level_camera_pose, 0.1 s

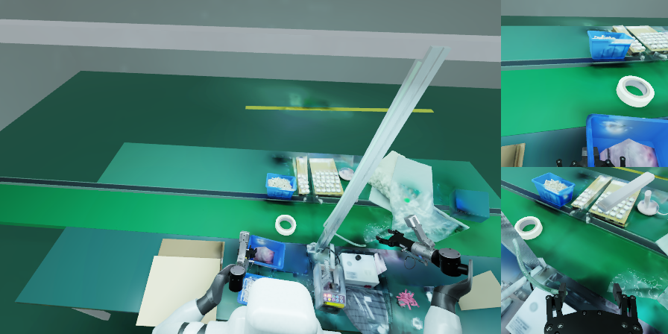R 635 970 473, -36 61 71, 90 1 44, 71. L 2 1122 476, 19 60 77, 98 -7 -18, 9. Camera 1248, 1 73 68, 100 -1 0
R659742368464561571590501544071 L501781369519560577598493482009

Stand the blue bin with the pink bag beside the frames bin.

L502786367519561577598493482000
